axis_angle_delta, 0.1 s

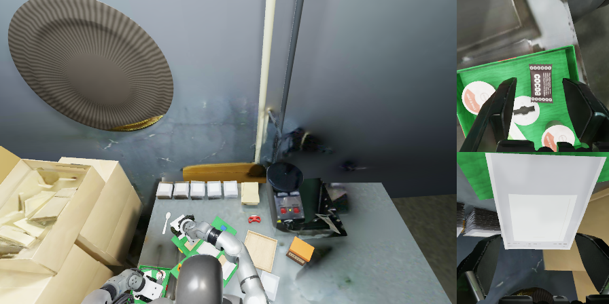R 366 156 113, 50 51 -70, -65 75 8, 73. L 100 233 45, -15 -35 -92, -93 38 1, 44. Camera -50 -46 1071, 66 -4 -75, -4 -100 1

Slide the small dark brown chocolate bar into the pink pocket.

right position: 0.0 0.5 -0.5; rotation: -0.65 -0.25 0.71 2.0; gripper: 3.2
left position: -0.8 0.3 -0.3; rotation: 0.33 0.78 0.54 2.0; gripper: 4.4
